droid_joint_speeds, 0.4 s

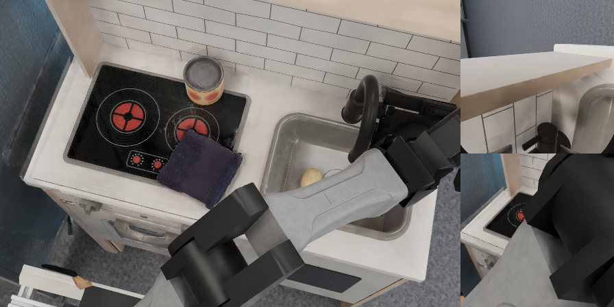R joints -45 134 108 -22 -32 58, 487 -309 68, 77 -2 -64, -64 -1 -77, 58. Camera 61 -181 874, 34 9 -94, 25 -97 0

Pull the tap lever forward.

[-0.08, -0.12, -0.29, 0.12, -0.05, -0.08, 0.20]
